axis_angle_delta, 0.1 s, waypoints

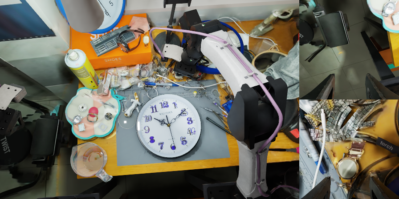R 459 -142 60, 4 18 -98, 93 -37 -3, 44. L 269 376 188, -1 0 -100, -34 -94 0, 35. Camera 146 -1 760, 27 -2 -96, -8 -100 0

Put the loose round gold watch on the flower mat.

right position: -0.3 -0.1 -1.3; rotation: 0.24 0.97 0.10 0.6; gripper: 4.4
left position: 0.0 0.0 0.0; rotation: 0.19 0.54 -0.82 0.1; gripper: 3.5
